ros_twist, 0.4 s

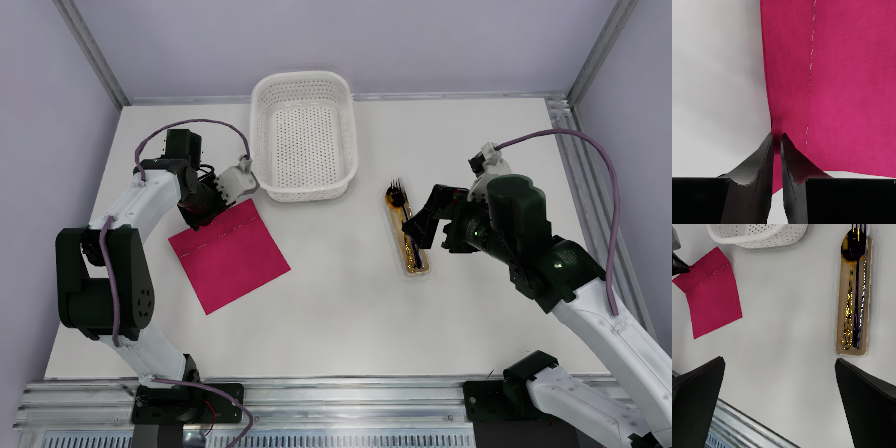R 245 -132 227, 71 49 -51, 23 -84 -49, 88. L 359 301 63, 30 -16 -94, -85 -49 -19, 8. Camera -157 14 942, 49 1 -87, -1 -100 -2

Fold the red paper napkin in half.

right_twist: {linear: {x: 0.000, y: 0.000, z: 0.000}, angular: {x: 0.00, y: 0.00, z: 0.00}}
right_gripper: {position: 0.088}
left_twist: {linear: {x: -0.054, y: -0.031, z: 0.080}, angular: {x: 0.00, y: 0.00, z: 0.00}}
left_gripper: {position: 0.000}
